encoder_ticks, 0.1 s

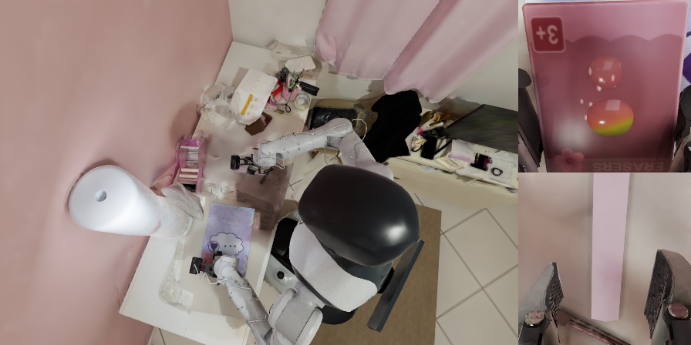R joints -23 -49 10 -93 -25 18 59, 479 -135 74, 35 20 -92, 57 -82 4, 61. L joints 99 -61 -82 -117 66 47 -69, 329 342 32, 37 20 -91, 48 -88 0, 90. Camera 202 148 1249, 17 -24 -96, -80 -60 0
1784,1496,2162,988,1765,2252,2716,61,3171,1354,1112,718,2795,2582,1264,90

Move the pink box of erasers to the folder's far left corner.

1771,1489,2175,999,1762,2271,2716,60,3175,1331,1098,719,2822,2559,1255,69
